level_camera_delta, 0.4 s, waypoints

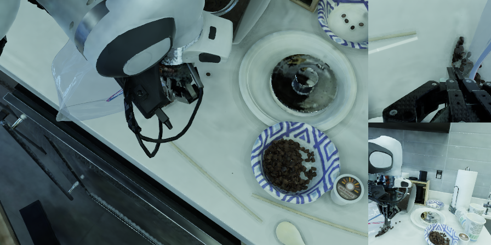R -19 773 395, -1 100 0, -59 0 81, 5. Camera 836, 0 92 40, 100 0 0

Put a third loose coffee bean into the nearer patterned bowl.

R642470417500500500495
